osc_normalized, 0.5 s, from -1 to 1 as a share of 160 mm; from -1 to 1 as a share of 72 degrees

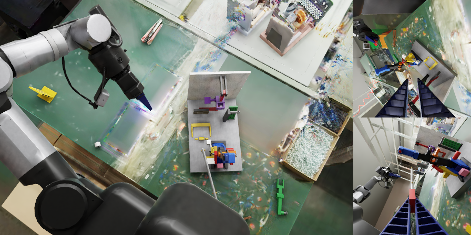R 154 -126 193, 67 72 15, 35 -13 -93, 10. L 305 246 304, -19 -65 -73, 33 66 -67, 19. Camera 118 25 1130, 24 15 -96, 53 -85 0

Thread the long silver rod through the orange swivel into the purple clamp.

[-0.080, -0.242, -0.199, 0.110, 0.207, -0.126, 1.00, 0.000, 0.000, 0.000, 0.000, 0.000, 0.000, 0.61]
